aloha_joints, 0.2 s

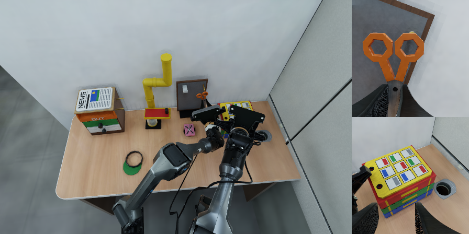R joints -30 57 -51 -1 40 2, 264 -292 260, 67 -35 -65, -47 -88 0, 40. L joints -58 136 -91 -71 -64 26, 466 -199 147, 100 3 -4, 5 -94 33, 15. Camera -118 -34 916, 55 -2 -83, -7 -100 -2
[-1.013, 2.375, -1.586, -1.231, -1.124, 0.461, 0.15, -0.529, 1.003, -0.899, -0.017, 0.707, 0.035, 0.40]

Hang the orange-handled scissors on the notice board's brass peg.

[-1.011, 2.362, -1.593, -1.223, -1.140, 0.466, 0.00, -0.529, 1.003, -0.899, -0.017, 0.707, 0.035, 0.40]
